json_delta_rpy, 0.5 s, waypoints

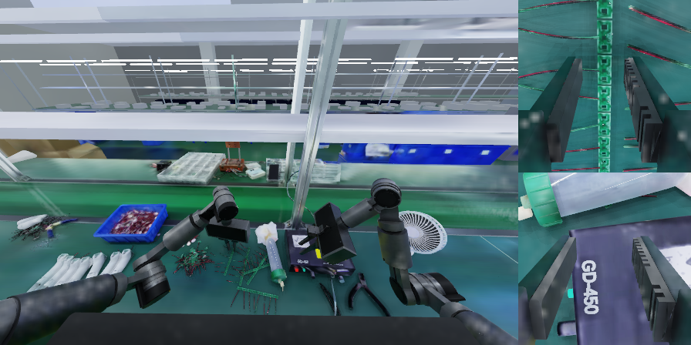R 431 -149 135, 10 49 -87, 99 -16 3, 28. L 485 122 32, 1 0 -100, -18 -98 0, 21. Base. Camera 138 2 638, 84 1 -54, 1 -100 0

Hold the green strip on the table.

{"right": {"position": {"x": 0.0, "y": 0.1, "z": -0.2}, "rotation": {"roll": -0.1, "pitch": -0.1, "yaw": 0.1}}, "left": {"position": {"x": -26.0, "y": 4.9, "z": -1.3}, "rotation": {"roll": 0.0, "pitch": 0.1, "yaw": -0.1}}}
